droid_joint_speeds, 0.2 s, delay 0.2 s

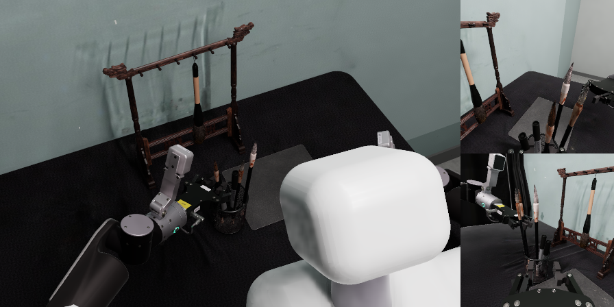R joints 3 52 -24 -86 53 -21 52, 418 -177 171, 44 90 4, 90 -44 0, 29. L joints -39 56 61 -107 -58 12 -9, 466 23 181, 50 -80 -34, -84 -54 1, 21. Camera -249 264 1179, 60 -23 -76, -36 -93 -1

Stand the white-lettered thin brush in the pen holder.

[0.00, 0.00, 0.00, 0.00, 0.00, 0.00, 0.00, 0.56, 0.12, 0.34, -0.04, -0.17, -0.07, -0.16, -0.08, 0.69]
